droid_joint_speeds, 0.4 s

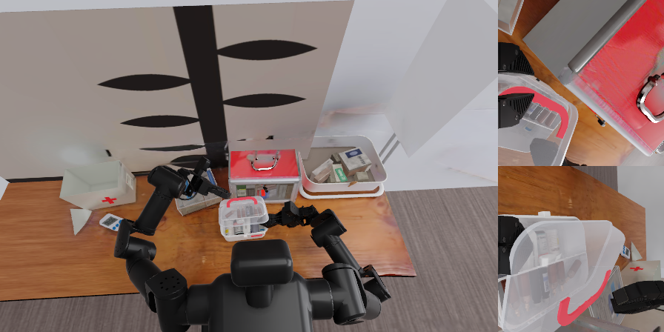R joints 1 -34 14 -119 -6 28 67, 374 -46 129, 9 84 -53, 99 -10 0, 0. L joints -53 42 -37 -97 47 81 -44, 490 105 201, 6 -66 -75, -75 -53 40, 23. Camera -101 27 1339, 54 -2 -84, -5 -100 -1

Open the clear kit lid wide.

[-0.16, 0.02, 0.01, 0.00, -0.02, 0.15, 0.05, 1.00, 0.53, 0.93, 0.22, -0.76, 0.28, -0.71, 0.19, 0.78]
